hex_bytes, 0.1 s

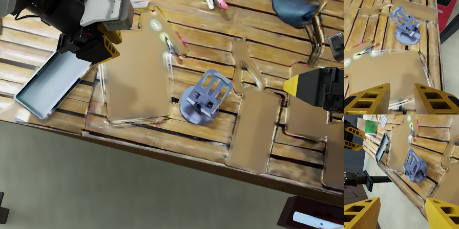R 307 685 244, -79 56 25, 60 78 18, 48. L -4 710 314, 73 66 -19, -10 -18 -98, 24. Camera 846, 13 96 26, 99 -13 0

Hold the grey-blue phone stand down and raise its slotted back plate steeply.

7F282D8438687FC7F67EA7FB7DE88379F81B867CF4
